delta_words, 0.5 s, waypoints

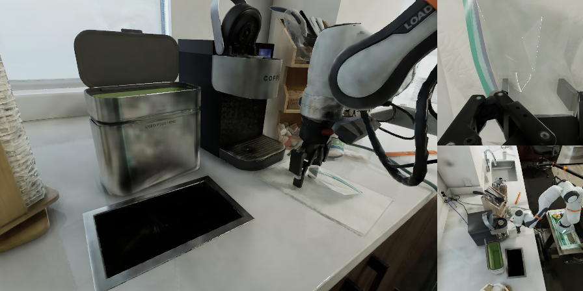R 233 304 481, 0 100 0, -77 0 -63, 65. Camera 319, 2 41 91, 100 -5 0

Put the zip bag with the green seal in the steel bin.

R left 32 up 103 near 14 tipaway 5 tipleft 5 close 40
